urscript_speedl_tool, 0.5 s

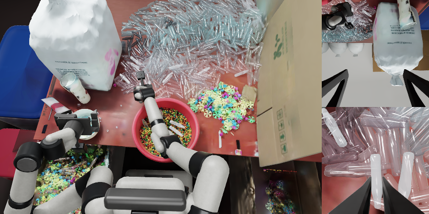R -121 1137 578, -18 83 53, 97 6 23, 17. L -287 735 285, -1 60 80, -100 -2 0, 89. Camera 1182, -1 92 38, 100 1 0

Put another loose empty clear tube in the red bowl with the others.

speedl(in_tool([0.054, -0.003, -0.087, 0.01, 0.00, -0.01]), a=5) # right
rq_move(233) # right
speedl(in_tool([0.000, 0.000, 0.000, 0.00, 0.00, 0.00]), a=5) # left
rq_move(2) # left
